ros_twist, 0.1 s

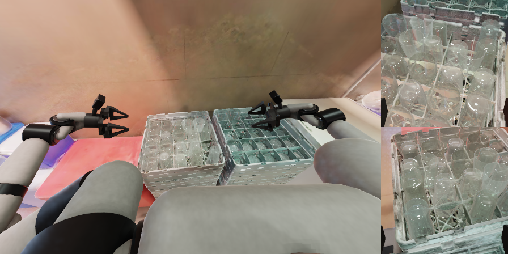R 478 -236 1037, 14 90 -41, 99 -15 0, 90. L 454 338 1049, 31 -86 -40, -94 -34 1, 89. Base. Camera 64 61 1410, 70 -1 -71, -2 -100 0

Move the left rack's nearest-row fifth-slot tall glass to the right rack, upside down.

right_twist: {linear: {x: 0.000, y: 0.000, z: 0.000}, angular: {x: 0.00, y: 0.00, z: 0.00}}
right_gripper: {position: 0.089}
left_twist: {linear: {x: 0.000, y: 0.000, z: 0.000}, angular: {x: 0.00, y: 0.00, z: 0.00}}
left_gripper: {position: 0.089}
cmd_vel: {linear: {x: 0.046, y: 0.016}, angular: {z: 0.00}}
